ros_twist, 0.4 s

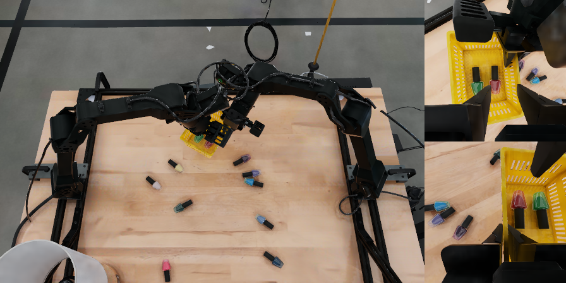R 152 -28 110, -42 41 -81, 50 85 17, 2. L 130 21 174, 18 -32 -93, -58 -80 16, 32. Camera -294 1 1034, 41 1 -91, 0 -100 -1

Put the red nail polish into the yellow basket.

right_twist: {linear: {x: 0.000, y: 0.006, z: -0.082}, angular: {x: -0.04, y: -0.02, z: -0.03}}
right_gripper: {position: 0.000}
left_twist: {linear: {x: 0.000, y: 0.000, z: -0.001}, angular: {x: 0.00, y: 0.00, z: 0.00}}
left_gripper: {position: 0.032}
